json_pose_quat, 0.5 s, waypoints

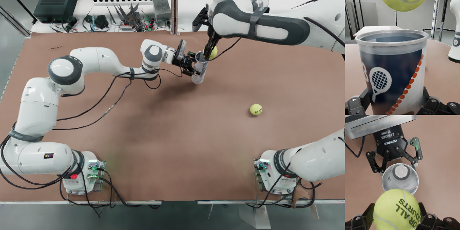R 505 -162 319, 0 0 -100, 87 -49 0, 67. L 521 -141 176, -24 -94 -25, -97 25 0, 74. Camera -54 19 936, 35 1 -94, 0 -100 -1
{"right": {"position": [0.505, -0.162, 0.319], "rotation": [0.000, -0.862, -0.507, 0.002], "gripper": 0.067}, "left": {"position": [0.521, -0.141, 0.176], "rotation": [0.483, 0.485, -0.625, 0.375], "gripper": 0.074}}

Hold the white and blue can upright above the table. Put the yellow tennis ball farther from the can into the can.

{"right": {"position": [0.524, -0.137, 0.279], "rotation": [0.001, -0.863, -0.505, 0.000], "gripper": 0.027}, "left": {"gripper": 0.034}}
